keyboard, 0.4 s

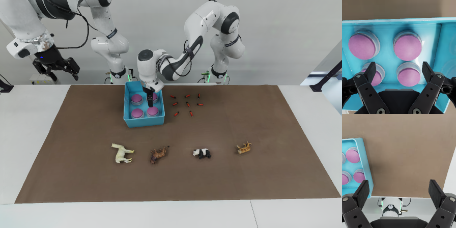R -441 492 529, 1 100 5, -100 1 -6, 87. L -112 780 656, -2 100 5, 10 6 -99, 88. Camera 891, 2 81 58, 100 -2 0

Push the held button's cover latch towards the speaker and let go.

L> d1 f18 s3 x1
